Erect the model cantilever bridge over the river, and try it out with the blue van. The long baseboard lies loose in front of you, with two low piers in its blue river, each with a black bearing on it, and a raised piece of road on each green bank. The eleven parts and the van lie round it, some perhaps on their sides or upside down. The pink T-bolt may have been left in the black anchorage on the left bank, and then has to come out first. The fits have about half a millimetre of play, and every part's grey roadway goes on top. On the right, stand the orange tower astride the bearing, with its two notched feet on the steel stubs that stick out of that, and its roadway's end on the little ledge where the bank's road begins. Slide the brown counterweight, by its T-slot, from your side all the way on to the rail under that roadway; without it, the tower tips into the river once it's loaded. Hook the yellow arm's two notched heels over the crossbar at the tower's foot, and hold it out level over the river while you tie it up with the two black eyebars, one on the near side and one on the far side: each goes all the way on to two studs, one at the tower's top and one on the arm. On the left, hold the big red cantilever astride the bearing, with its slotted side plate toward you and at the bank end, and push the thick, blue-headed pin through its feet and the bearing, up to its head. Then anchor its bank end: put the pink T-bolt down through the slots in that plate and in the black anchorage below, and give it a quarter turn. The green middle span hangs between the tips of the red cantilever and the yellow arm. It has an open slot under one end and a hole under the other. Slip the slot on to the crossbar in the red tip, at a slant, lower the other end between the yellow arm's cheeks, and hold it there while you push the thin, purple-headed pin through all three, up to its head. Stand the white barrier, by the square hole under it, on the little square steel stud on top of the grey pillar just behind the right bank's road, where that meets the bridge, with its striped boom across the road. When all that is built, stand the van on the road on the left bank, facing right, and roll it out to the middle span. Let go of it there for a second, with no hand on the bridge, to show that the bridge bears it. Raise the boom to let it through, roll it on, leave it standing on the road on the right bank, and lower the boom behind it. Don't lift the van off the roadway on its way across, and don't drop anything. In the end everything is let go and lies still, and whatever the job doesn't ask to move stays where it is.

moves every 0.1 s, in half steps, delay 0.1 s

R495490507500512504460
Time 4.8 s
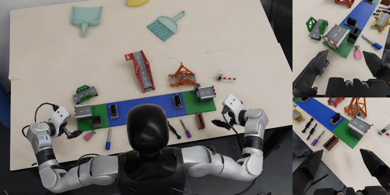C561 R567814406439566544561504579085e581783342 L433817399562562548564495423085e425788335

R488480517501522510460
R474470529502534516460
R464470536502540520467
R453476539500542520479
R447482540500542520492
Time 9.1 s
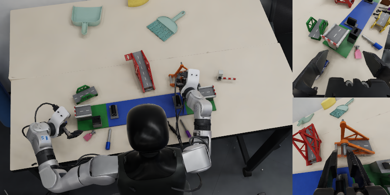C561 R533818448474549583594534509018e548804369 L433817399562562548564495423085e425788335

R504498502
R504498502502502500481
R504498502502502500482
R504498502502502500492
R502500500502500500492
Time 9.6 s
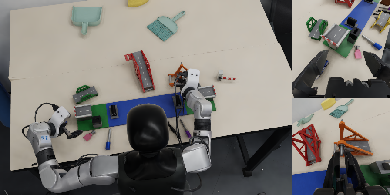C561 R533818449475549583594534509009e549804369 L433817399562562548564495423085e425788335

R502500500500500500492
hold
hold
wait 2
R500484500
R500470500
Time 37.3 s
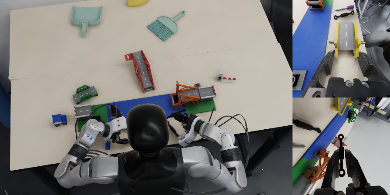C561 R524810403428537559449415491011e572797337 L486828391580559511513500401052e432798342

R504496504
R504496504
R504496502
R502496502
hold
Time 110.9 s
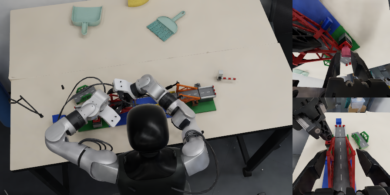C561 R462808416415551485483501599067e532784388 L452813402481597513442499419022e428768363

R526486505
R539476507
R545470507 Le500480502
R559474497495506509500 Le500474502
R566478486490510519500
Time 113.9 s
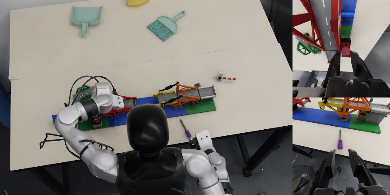C561 R543825386465552578591501541029e561787306 L453813404478597495518499402022e437759374

R501504494 L498498502
R500502496 L498498502
L498498502
L498498502
L498498502
L498498502
R494510513496500500500 L498498502500502504514
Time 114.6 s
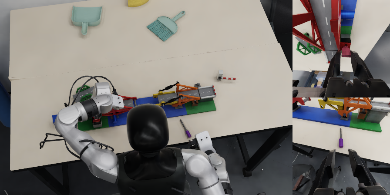C561 R543825385465553577591501541029e561787306 L453813404478597495518499402022e437759374

R489518527 L498498502500502504511
R486526535 L497498506502502504506
R486532533494502499500 L497498510505504505500
R491530525494502497500 L501484510505504505500e510468501
R492526517 L503468510505504505500e514456502
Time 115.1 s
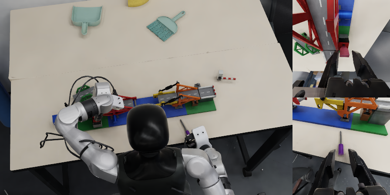C561 R540828392465553577591501541029e562792311 L453813402478597493519497402031e437758374

R497516506 L507452509504504504500
R500508502 L501446506
L495452522505494491490
L491458543509490477490
R500502502500500500471 L484470565512486463494e486488484
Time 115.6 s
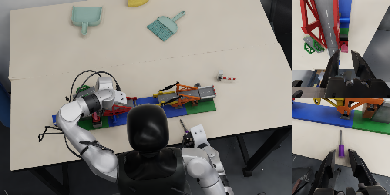C561 R540831393466555576592501540029e562795314 L456805405482598494515497401025e439752374

R500502502500500500471e509496505 L483480577515486455500e489498489
R500502502500500500485e511494505 L468498583525482455500
R500502500500500500488 L456512587533480456500
R498502500498502502488 L446512580543478457500
R498502498498500502488 L445508574549478459500
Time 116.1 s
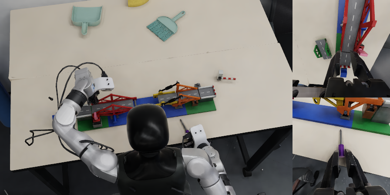C561 R540831393466555577591500541013e564794314 L451808418514599505526501403022e435757371

R498502498 L447506558549478463500
L458506551544482467500
L465504540537484474500
L470500535530486481500
L477488525521490490500
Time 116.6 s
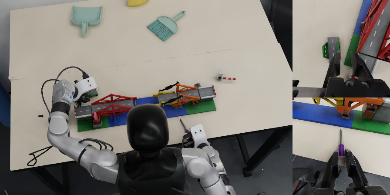C561 R540831393466555576592500540013e564794314 L442816426536588531541515410022e430766366

L484482520514492498500
L490478515510496501500
L491482511506496501500
L489484509506496501500
L489484509504496500500
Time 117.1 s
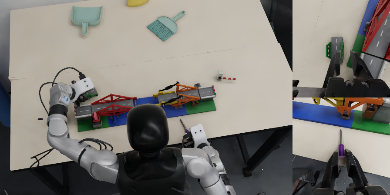C561 R540831393466555576591500540013e564794315 L441816428538585537544519412022e429767366

L491488507
L493492505
hold
hold
hold
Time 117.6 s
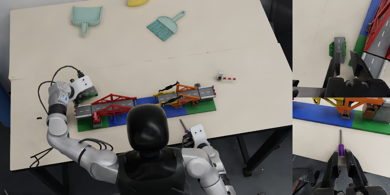C561 R540831393466555576591500540013e564794314 L440815429538584539545520413022e430767366

hold
R500486500 L505514509
R500472500 L508528515502498500500
R501466494511500505490 L514538520
R501462492525500509490 L512540520
R501462494534500518490 L512532516
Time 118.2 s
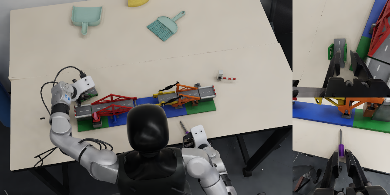C561 R540829391465555576591503540013e564792313 L442819432538584540546520413022e431769368

R502464496536498520490 L505526511
R492462497526494535490 L500516504
R484460496517490544490 L500510502
R469454504496490552490 L498506498
R456452511482490552490 L498506498
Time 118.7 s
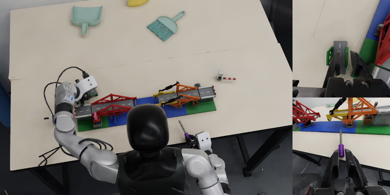C561 R538824388451535580587520545013e560791309 L443822434537583541546521414022e434772371

R440454515470492551490 L498506498500502500478
R436456517464498550490 L498506498500502500478
R429466520462508548490 L500504498500502500490
R427474522462514546490 L500502498500500500495
R429492526470524537490e471548527 L502502498500500500495
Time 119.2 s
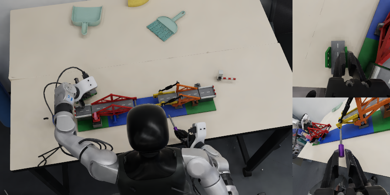C561 R525817392439533572573559535013e564794315 L443823434538583541546521414006e434772371

R432508526477528527490e451550520 L500502498500500500495
R448518528488530513490
R464522528498528502490
R486516520501518494490
R494502513504508496490
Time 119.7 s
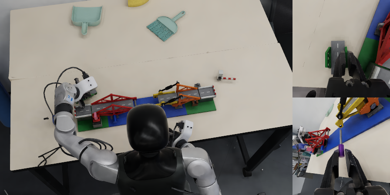C561 R514821396448536578568573511013e555803318 L443823434538583541546522414006e434772371

R499492508506502499490
R499490508506502501490
R499488508506502501490
R499488508
R499488508
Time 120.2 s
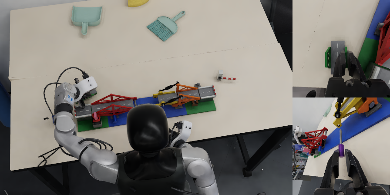C561 R514822397450537579569571511013e553803318 L443823434538583541546522414006e434772371

R499490506
R500494504
hold
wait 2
L500486500
L500472500
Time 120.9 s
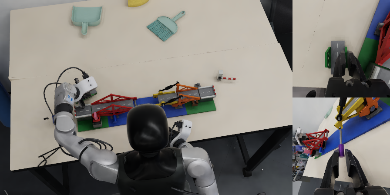C561 R514821398451535580569571511013e553804318 L443823433538583541546522414006e434771370

L516446502496502498495
L536422506499506494495
L564400503495510489495
L581388497492512485495
L601382494490516483495
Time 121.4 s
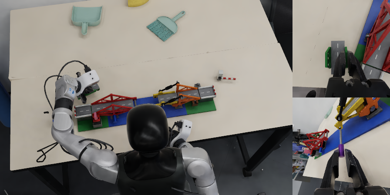C561 R514821398451535580569571511013e553804318 L447812433540584536544517412006e433766370

L614386489490518481495
L631402483491520477495
L641416478493520475495
L644446473493520471495
L645466467496522469495
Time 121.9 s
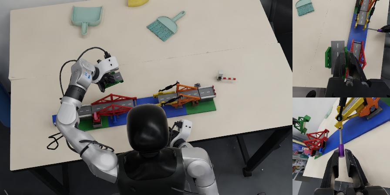C561 R514821398451535580569571511013e553804318 L474790430557579522533503406006e438757375

L639494462500518466495
L635512461502514462495e510558515
L615530465509508461495e499576506
L600530475517502462495
L566522488524496471495
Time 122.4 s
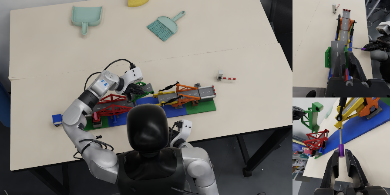C561 R514821398451535580569571511013e553804318 L500798421575564514525491404006e441767377

L554520490523496475495
L530502500518498484495
L522484503513502489495
L513474508511502495495
L511476505509502495495
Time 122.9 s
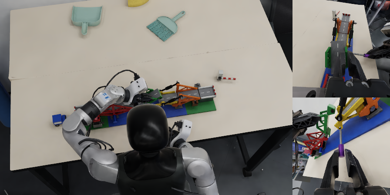C561 R514821398451535580569571511013e553804318 L506805419581554520528495404006e439776375

L511476505509502495495
L512476503509502495495
L510482503506502497495
L506488501
L502494502
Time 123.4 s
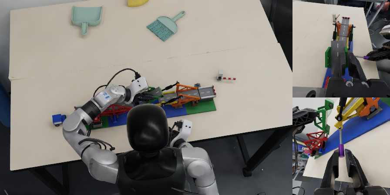C561 R514821398451535580569571511013e553804318 L507803419582552521527497404006e439776375

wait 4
L496506500500500504495
L492512499501500508495
L488516497499500510495
L486520496497500510495
L490514499497500506495
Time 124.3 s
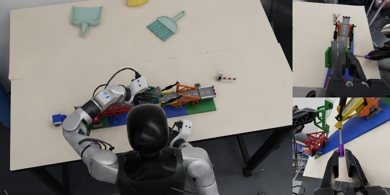C561 R514821398451535580569571511013e553804318 L507803420581554522527499404006e439776375

L492510503
L492508501502504504495
L493508495504510504495
L491510489507516507495
L490512485507518507495
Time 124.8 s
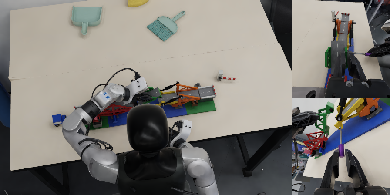C561 R514821398451535580569571511013e553804318 L506805419581556519523501403006e439775375

L491510489505512505495
L489512493504508504495
L487514492501504506495
L487514494499502508495
L484518496497500510495
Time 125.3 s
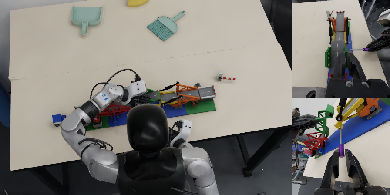C561 R514821398451535580569571511013e553804318 L504806417580558515514505401006e439775374

L484520496496500514495
L488514499497498512495
L492510499497498508495
L494508499
L494508499
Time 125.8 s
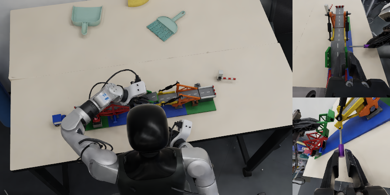C561 R514821398451535580569571511013e553804318 L503807417577562514513506401006e438774374

L494508499
L494508499
L494506499
L496504500
hold
hold
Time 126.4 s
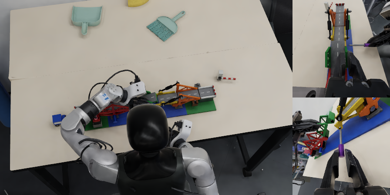C561 R514821398451535580569571511013e553804318 L502808417576563514514505401005e438774374

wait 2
L500502500498500502495
L500502502498498504495
L502504502497496508495
L502504502497496508495
L502506502497496510495
L500504500499502506495
L500504496499506506495
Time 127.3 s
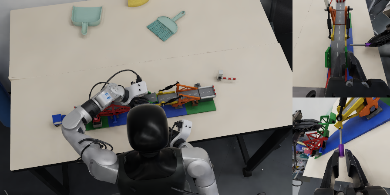C561 R514821398451535580569571511013e553804318 L503809417573566514515505401005e439773375

L500502496500506504495
L500502500499504506495
L502502502499498506495
L502504504499496506495
L504506504497496512495
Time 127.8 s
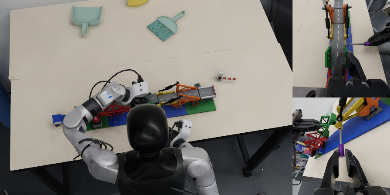C561 R514821398451535580569571511013e553804318 L503809417572569512513505401005e440772376

L506510503496498518495
L504508502496498516495
L502504500499498508495
hold
hold
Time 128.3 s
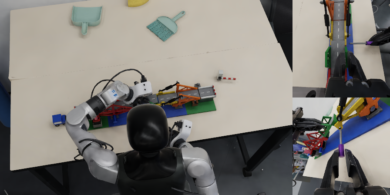C561 R514821398451535580569571511013e553804318 L504810417566575512514504401005e443771378

hold
hold
L502502502499500506495
L504504502497500510495
L506506503496500514495
L506506501496500514495
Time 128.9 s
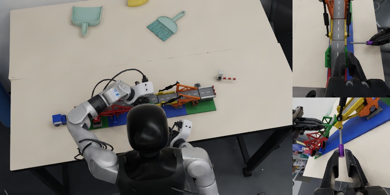C561 R514821398451535580569571511013e553804318 L504811417562577512514504401005e444770379

L506508501498500514495
L506508503498500514495
L506508503498500514495
L506508503498500514495
L504504502499500508495
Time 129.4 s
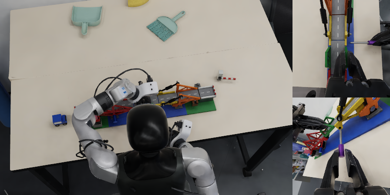C561 R514821398451535580569571511013e553804318 L505813417554584510514503401005e449768382

hold
hold
hold
hold
R498500504
R495502509
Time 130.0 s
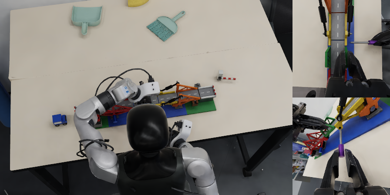C561 R514821398451535580569571511013e553804319 L505813417551585509514502401005e450767382

R494504513
R497506510
R500506504
R500504500
hold
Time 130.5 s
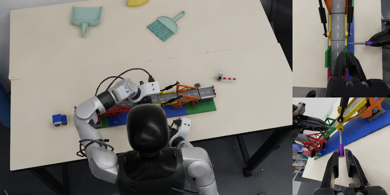C561 R513821400451535580570571512013e552805321 L506813417552585510514503401005e450767382

hold
hold
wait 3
R500500502
R499500506
R499500506
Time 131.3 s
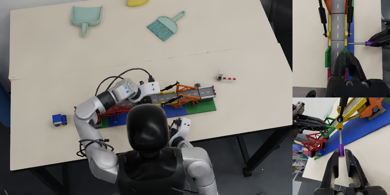C561 R513821400451535580569571512013e552805321 L506813417552585510514503401005e450767382

R499502506
R499502506
R499500510
R499500512
R498500514
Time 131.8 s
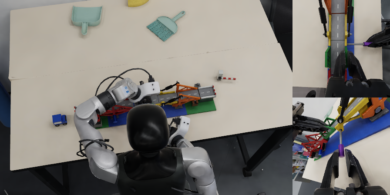C561 R512821402451535580569571512013e552806323 L506813417552585510514503401005e450767382

R498502514
R499502510
R500502504e509500507
Re509498505
hold
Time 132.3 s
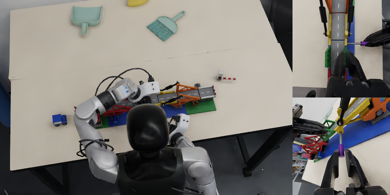C561 R512821404451535580569571511013e552807325 L505813418551585510514503401005e450767382

hold
hold
hold
R501500510
R498500520
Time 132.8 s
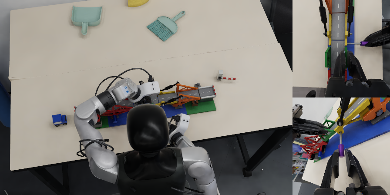C561 R512821404451535580569571511013e553807326 L505813418551585510514503401005e450767382

R495500524
R495500524
R495500526
R495500526
R496500518
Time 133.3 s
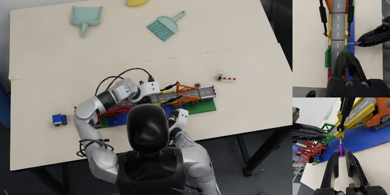C561 R511821410451535580570571512013e553809331 L505813418551585510514503401005e450767382

R498500514
R496500516
R496500518
R496500516
R498500514
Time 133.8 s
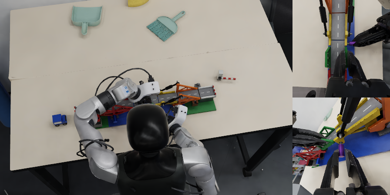C561 R510821413451535580570571511013e552810335 L505813418551585510514503401005e450767382

R498500514
R496500514
R497500510
R499500506
R500500504
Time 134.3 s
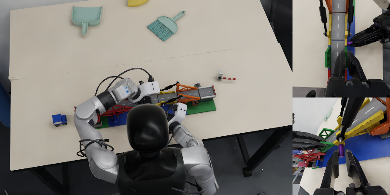C561 R510821415451535579569571511013e552810337 L505813418551585510514503401005e450767382

R500498504
R500498504
R500498504
R500498504
R500498504
R500500504
R500498504
R500500504
R500498504
R500498504
R500500504500500500516
R500500504500500500516
R500498504500500500513
R502496502
R502498502
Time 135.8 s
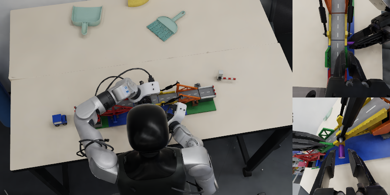C561 R510821416450536579569571511027e552811338 L505813417552585509514503401005e450767382

hold
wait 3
R507492489
R515488476
R523482462
R525480459
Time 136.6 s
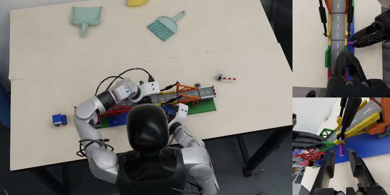C561 R511821414450536579569572511028e552810336 L505813417552585509514503401005e450767382

R532458471500502496506 L498500500500500500516
R538438486501504492506 L500500500500500500516
R555424498501506490500 L498500500500500500512
R570424504503506488500 L496502500
R594432519506508487500 L488490499
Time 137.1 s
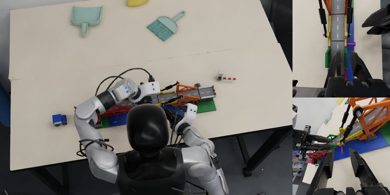C561 R520809409454537581573568510033e560806333 L506813417552585510513503401020e450767382

R611438531506508483500 L482478498
R627454547507512477500 L474462495
R636464558507514473500 L475456491
R639482571508518467500 L444454493497492506527
R642492577506520462500 L420456495497482512527
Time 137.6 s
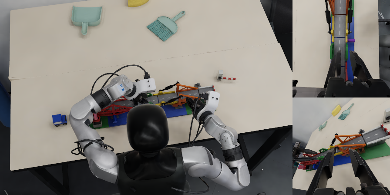C561 R543799417464540584583555510033e575794339 L500806417551585511514504401025e446763380

R639510587505524454500 L387458499500482518516
R636522592504524450500 L369460501500486520500
R616546596500522448500 L358480506501500522500
R606562595496522447500 L360496508501510522500
R585572584495520453500 L361518504497518526500
